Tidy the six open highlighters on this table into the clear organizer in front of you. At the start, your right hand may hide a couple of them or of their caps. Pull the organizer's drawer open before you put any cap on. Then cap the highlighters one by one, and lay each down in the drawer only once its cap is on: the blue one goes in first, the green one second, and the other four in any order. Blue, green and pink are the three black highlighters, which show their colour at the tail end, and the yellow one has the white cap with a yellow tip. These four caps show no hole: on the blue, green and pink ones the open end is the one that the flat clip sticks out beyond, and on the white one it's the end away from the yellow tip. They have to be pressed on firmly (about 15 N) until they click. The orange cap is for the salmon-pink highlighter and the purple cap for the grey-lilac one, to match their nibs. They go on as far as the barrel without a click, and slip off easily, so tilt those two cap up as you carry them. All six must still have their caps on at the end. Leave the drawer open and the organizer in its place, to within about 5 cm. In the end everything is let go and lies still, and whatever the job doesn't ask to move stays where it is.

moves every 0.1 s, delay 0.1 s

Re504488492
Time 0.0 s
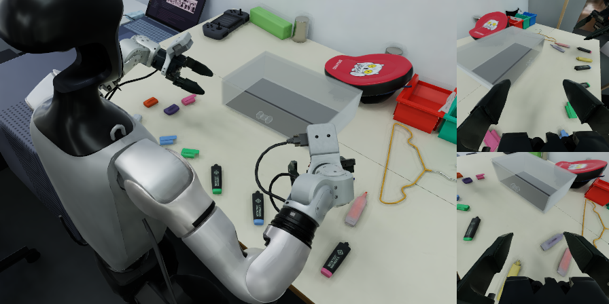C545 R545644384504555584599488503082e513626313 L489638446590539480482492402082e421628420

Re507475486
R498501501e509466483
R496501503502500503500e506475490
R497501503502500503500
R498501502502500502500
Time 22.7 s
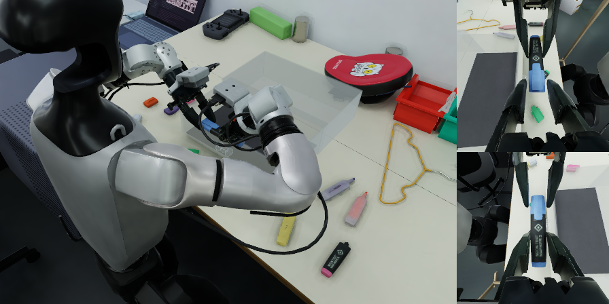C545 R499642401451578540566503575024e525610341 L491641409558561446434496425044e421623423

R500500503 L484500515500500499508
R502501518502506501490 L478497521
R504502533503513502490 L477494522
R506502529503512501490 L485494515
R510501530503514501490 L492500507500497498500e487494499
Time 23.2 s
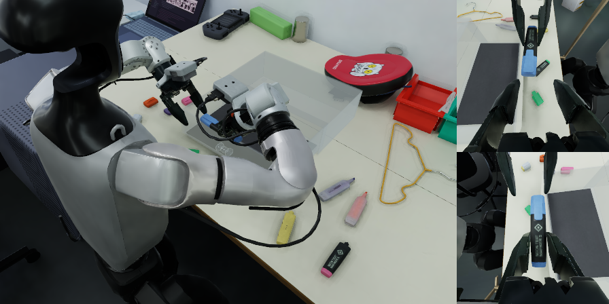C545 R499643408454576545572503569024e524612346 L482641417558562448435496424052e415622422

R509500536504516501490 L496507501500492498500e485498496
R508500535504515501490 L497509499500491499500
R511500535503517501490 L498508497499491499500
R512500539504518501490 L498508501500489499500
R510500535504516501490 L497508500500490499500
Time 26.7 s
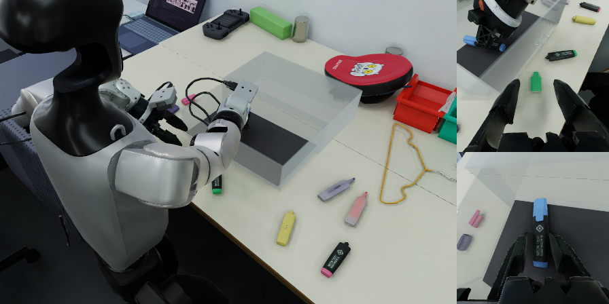C545 R506668447509569572591523467033e495625372 L475659419578562488488497401052e399630408

hold
hold
hold
R499489495
R499477491500500499500
R495464486507494495500
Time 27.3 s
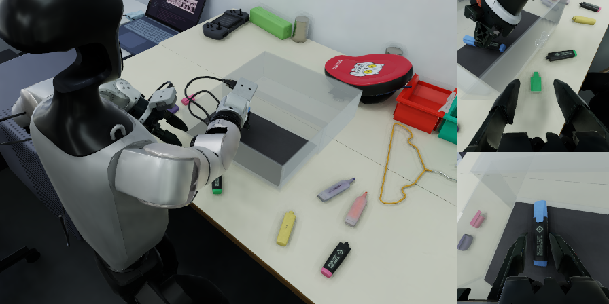C545 R506665446509569572592522467033e496628370 L475659419578562488488497401052e399630408

R496458482511489490500
R494458479516484484500
R490460478518482481500
R485471464517483485505
R484478451515485488505
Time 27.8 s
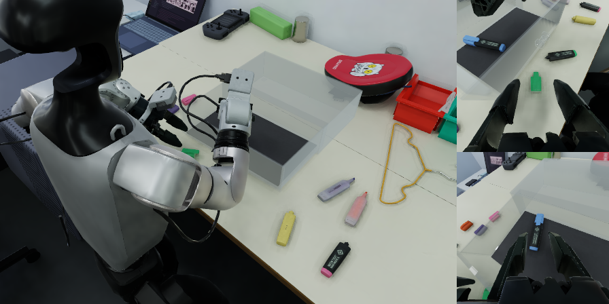C545 R507650435508551586599505488034e501636355 L475659419578562488488497401052e399630408

R483487440511489494509
R483491436508491498507
R484497435505493501510
R486500436503495501507
R483512451495495501505
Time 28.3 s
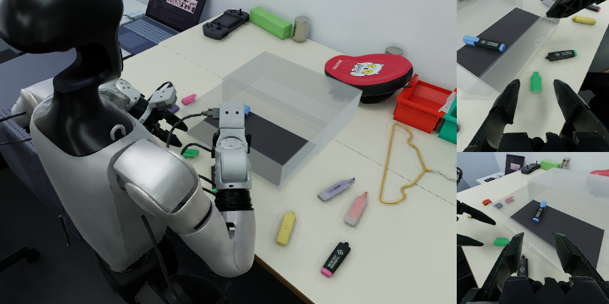C545 R502650406500544590600500500049e503642329 L475659419578562488488497401052e399630408

R482522464488496500500
R485527479485497500500
R488530484484499501500
R494520491489500501500
R498512494494501501500
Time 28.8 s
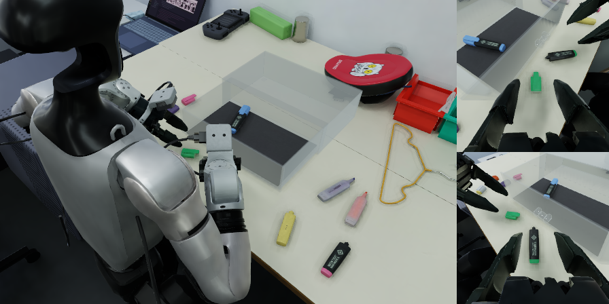C545 R495658397495557582600500506051e501641320 L475659419578562488488497401052e399630408

R501508495496501501500
R501506496498501502500
R502506496
R502505496
R502503497
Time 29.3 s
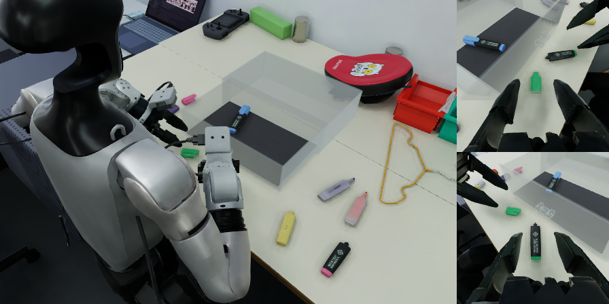C545 R495659396495559581600500506051e501641320 L475659419578562488488497401052e399630408

R502502498
R501502499
hold
hold
hold
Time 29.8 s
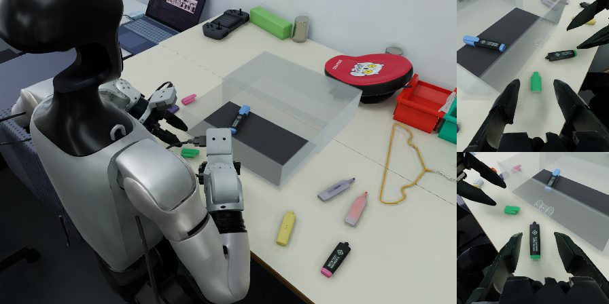C545 R495660396495559580600501505051e501641321 L475659419578562488488497401052e399630407

R498510502495500499500 L503510499
R497518505491500499500 L505518499
R498518504490500499500 L504518500
R499517502491500499500 L503516500
R498516501492500500500 L504514500500501500500
R498515502493499500500 L504514500
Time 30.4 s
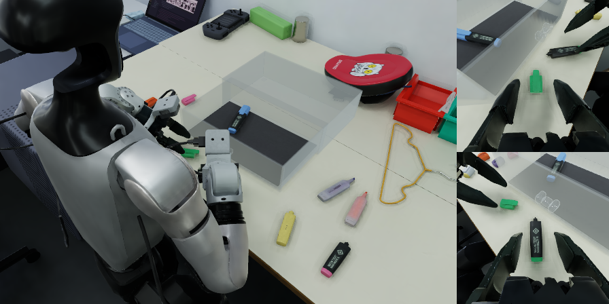C545 R495666398496568573600501505051e501643325 L477665418578561488488496401052e400632406

R498513502494499499500e505498508 L503512500
R499510503495500499500 L502510499500502500500
R497506502 L502506499
R498505501 L502506500501501500496
R498506501 L501507499
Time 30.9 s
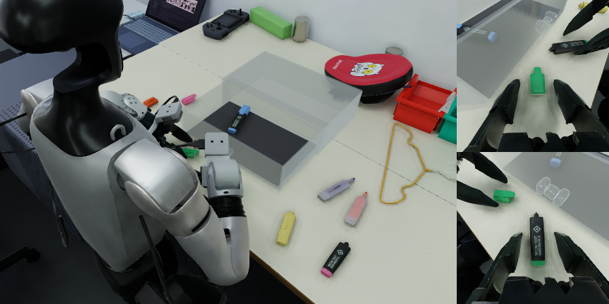C545 R494670398496573569600502505051e501643328 L478669418578561487487497401051e401634406

R500507502 L501508500
R501506501 L501506500
R500503501500500499460 L500504500500500501460
R500501501500499499460 L500502499500500500460
R500500501500500499472 L500501499499500500476
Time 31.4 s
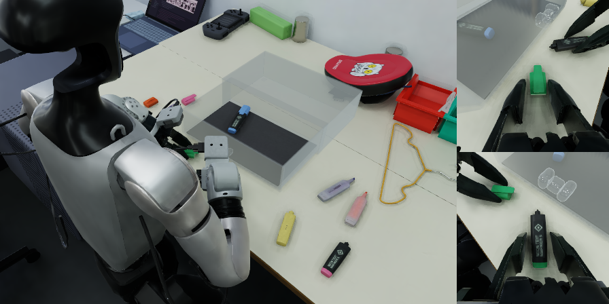C545 R494672398495573569600502505025e501642327 L478671418578561488487497401024e402634405

R500500501500500499485 L500501500500500500485
R501500500500500499485 L500501500499500501485
R501501500500499499485 L500501500500500501485
hold
hold
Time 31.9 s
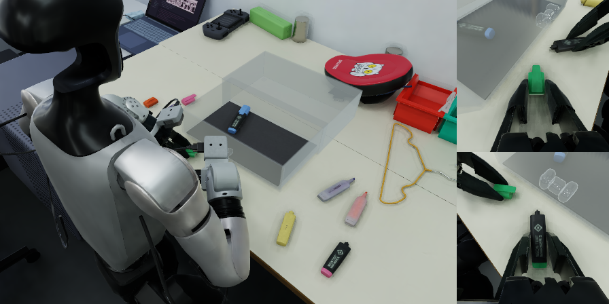C545 R494672398495572569600501506024e502642327 L478671418578561488487497401024e402634406

hold
hold
R500495492500494500490 L499490499500501500490
R500491485500487500490 L499479499500503500490
R498474484500477501490 L502463499500512499490
R494458489502471503490 L505452498500521498490
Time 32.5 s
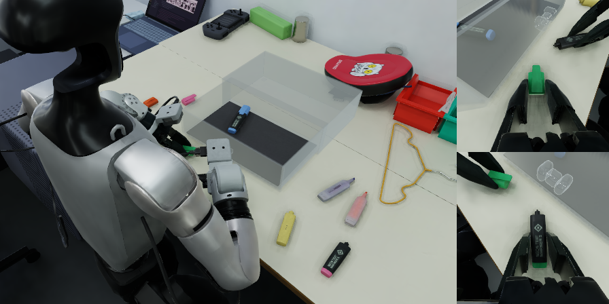C545 R496671393489575566598499518024e508636325 L478666418576563484481498402024e403632409

R498448499502468504490 L511451494499526499490
R504448505502468504490 L515455489498527499490
R510451512501470504490 L517463488498525500490
R514457513500471503490 L516469488498523502490
R515467512501478502490 L514476491499518502490
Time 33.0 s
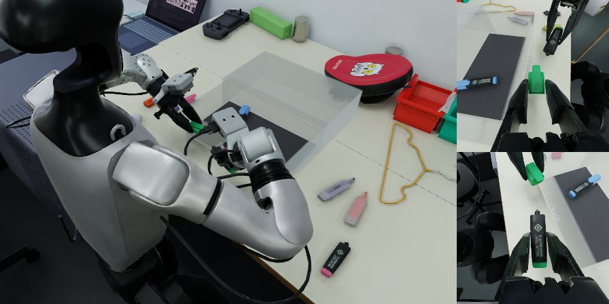C545 R499649396456573553578501563024e522619328 L485646414565561455444499417024e412624420

R514475508501483501490 L510482494499513501490
R509486504501491501490 L505491498499507500490
R506491504501497500490 L503495501
R503494503 L502496502
R503493504 L503495502
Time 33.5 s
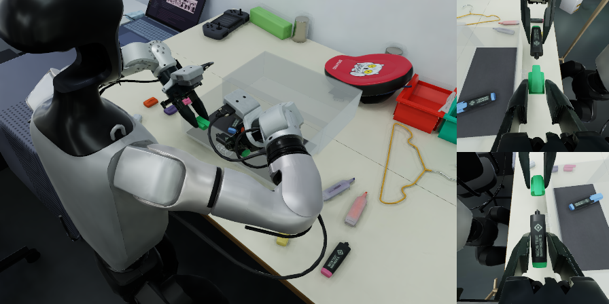C545 R502644397448573545568503573024e525613333 L487642412557561446434495425024e419621424

R502493503 L503495502
R502493504 L503495502
R502494503 L502496503
R501496502 L501497502
R501498501 L501498501
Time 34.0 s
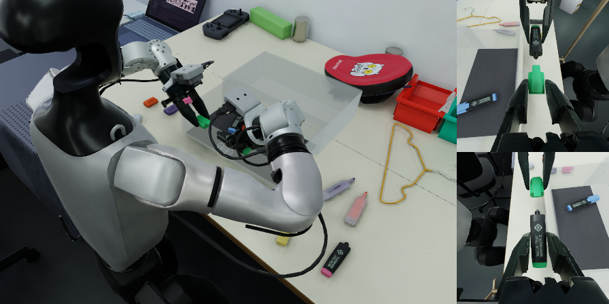C545 R503643398448572546568502573024e525612333 L488641412558561446434496425024e419621424

hold
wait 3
R499499502 L501501498
R497499503 L503501497
R495499504 L504501495
R494501504 L505502495
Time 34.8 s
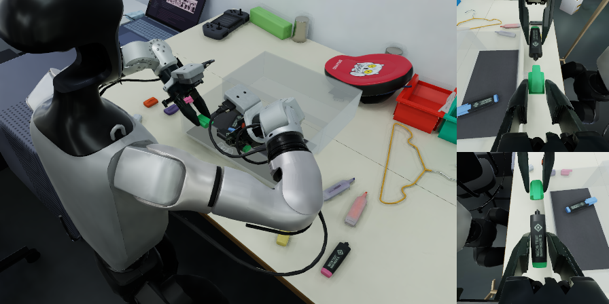C545 R503642399449572547568501573024e525612334 L489641411559560446434497425024e420621424

R493501505 L505502494
R492501505 L505502494
R492501505 L504502493
R492501505 L505502493
R494501503 L503502496
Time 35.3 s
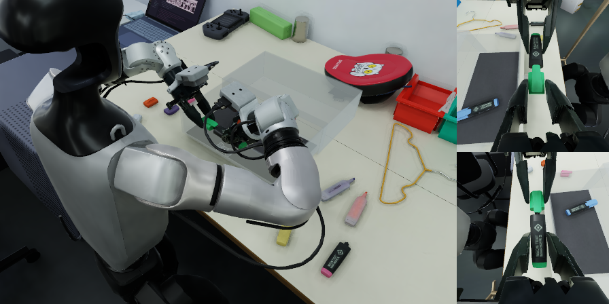C545 R501642401449573546569502573024e525613337 L491641410559561447434497425024e422622424

R495500502 L502501496
R494499502 L501500496
R494499502 L501500496
R494499502 L501500496
R494499502 L501500496
R494499502 L501500496
R494499502 L501500496
R490499505503498502490 L506499492498501498490
R486499509504498504490 L510499489497501497490
R483498512505498505490 L512499486496501496490
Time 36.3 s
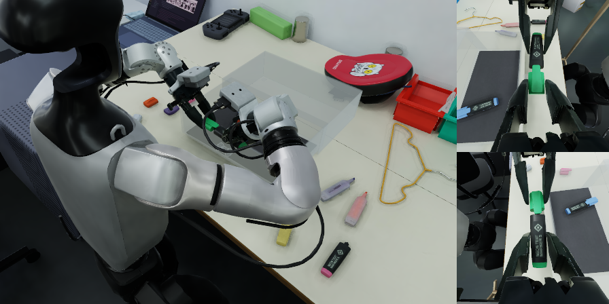C545 R501643401451573547571502571024e525613337 L492642410559562448436496423024e422622424

R479496515507497506490 L515497482495502494490
R478494513507495506490 L513495481495504493490
R482493509506495504490 L508495485497504495490
R485492504505493503490 L503494488498505496490
R488491501504493501490 L499494491499505497490
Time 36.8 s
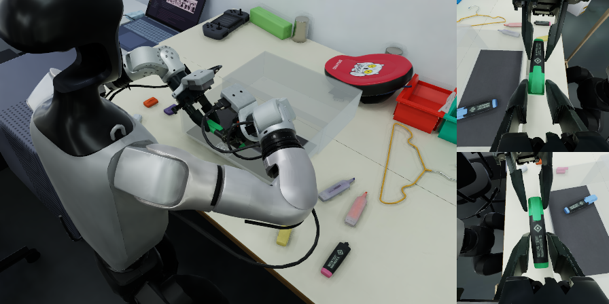C545 R501645403451572549573503568025e524615338 L494643410561561449439496421025e423623423

R489492499503493501490 L498494492500505498490
R491493498502494500490 L496495494500505499490
R493495497502495500490 L495497496500504500490
R495496496501495500490 L495498498500503500490
R498497495500497500490 L494499501500502501490
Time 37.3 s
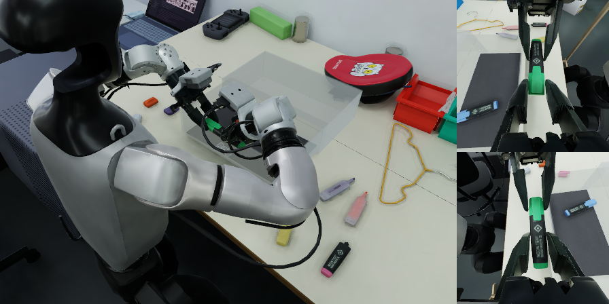C545 R500643402449572548569501572025e525614337 L493641409560560447435498424025e423623424

R501499494 L493500504501501502490
R501500496 L494502505
R502501497 L495503505
R503502497 L496503504500498503490
R503502497 L496503504500498503490
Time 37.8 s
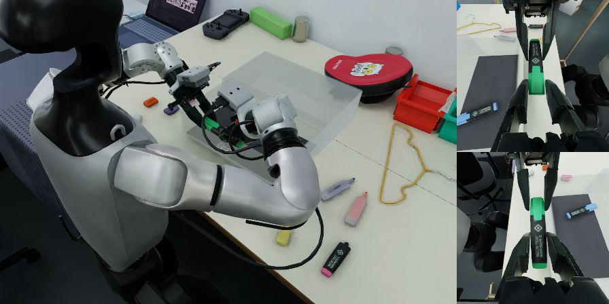C545 R499642402447571547567501574024e525613337 L492640408559559445433498426025e422622424

R503502497 L496503504500498503490
R503502497 L496503504
R503502497 L496503504
R503502497 L496503504
R502502498 L498504503500498502523
R501502500 L499504502500498502523
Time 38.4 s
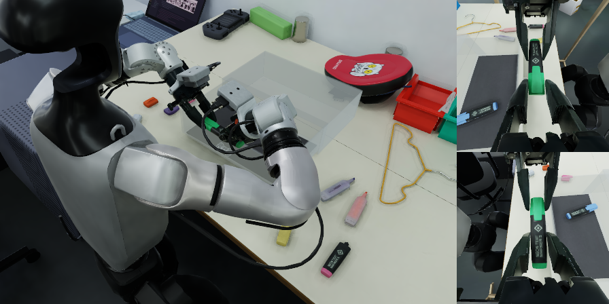C545 R499642401447571547568501574024e525613337 L492640408559560445433497425030e421622424

R500502500 L491503510500499502521
R498501501 L482503517500499501507
R503502515500506500490 L476500522
R508504530501512501490 L475497522
R508504526500511501490 L483496516
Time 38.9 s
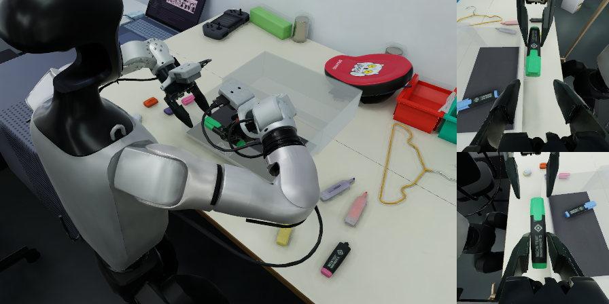C545 R500642406450570550572501569024e524614340 L484641416559561447435497424051e417620423

R511506526500513500490 L491499517500494500500
R513505531501516500490 L495501520499488500500
R511505531501515501490 L495503520499487501500
R515505532501516500490 L495503522499485500500
R515505535501518499490 L495503524499484500500
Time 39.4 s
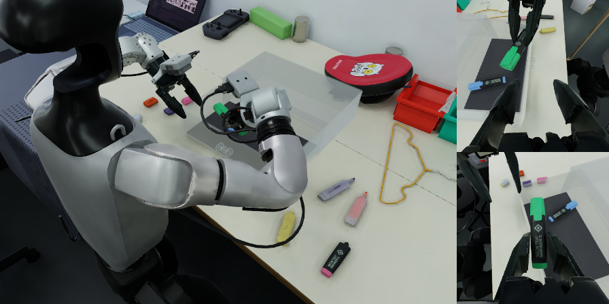C545 R504645418460569560585503553024e521617349 L482641423566561456445498416051e412619422

R512505530501515499490 L495503521499486500500
R513513525499517499490 L495502523499484501500
R514521524497519498490 L494504528499481501500e491496498
R512528522496521498490 L493505532499478501500
R513533517494522497490 L493505533499478500500
